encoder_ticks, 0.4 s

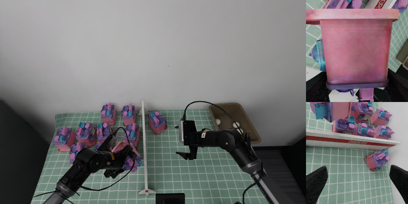R joints 23 68 -67 29 57 -82, 253 -94 305, 39 58 -71, 89 -5 44, 99. L joints -31 60 -55 -14 61 -67, 190 126 243, 28 -39 -88, 57 -67 48, 77. Camera -66 22 919, 66 -2 -75, -3 -100 -1
2313,2826,1285,2374,2692,1117,99,1696,2735,1417,1884,2744,1287,77

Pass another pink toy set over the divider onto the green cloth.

2310,2823,1283,2376,2695,1116,100,1816,2896,1355,1398,2701,1465,59
